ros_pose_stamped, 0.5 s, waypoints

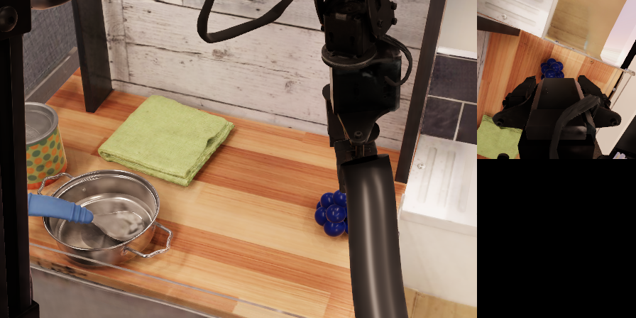R 317 -95 89, 3 -10 -99, -92 -38 1, 50. Camera -135 -174 466, 71 28 -65, 36 -93 0
pose: {position: {x: 0.3166, y: -0.0950, z: 0.0887}, orientation: {x: 0.831, y: -0.554, z: 0.043, w: 0.034}}
gripper: {position: 0.0503}

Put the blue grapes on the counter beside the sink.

pose: {position: {x: 0.3165, y: -0.0959, z: 0.0937}, orientation: {x: 0.832, y: -0.552, z: 0.046, w: 0.033}}
gripper: {position: 0.0506}
